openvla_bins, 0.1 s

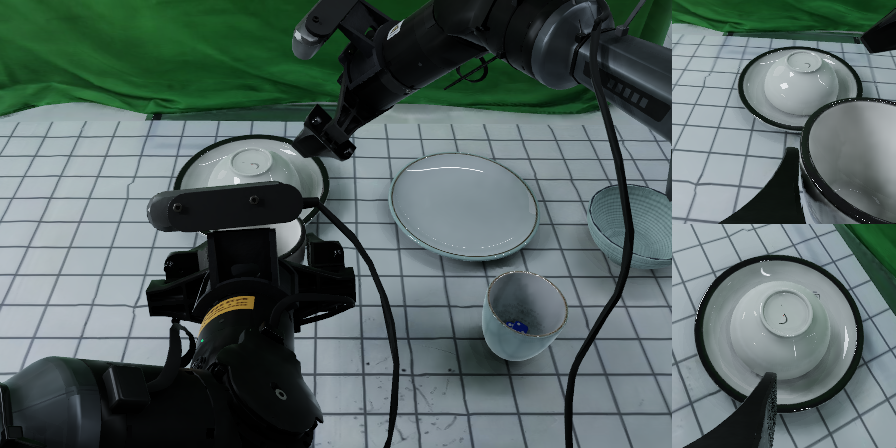R -8 -119 598, -56 21 80, 44 -74 50, 98. L -62 23 467, -7 -34 94, 100 -6 6, 75. Camera 505, 1 -67 -74

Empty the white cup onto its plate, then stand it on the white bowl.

134 125 126 121 126 136 255 127 118 134 130 124 125 91
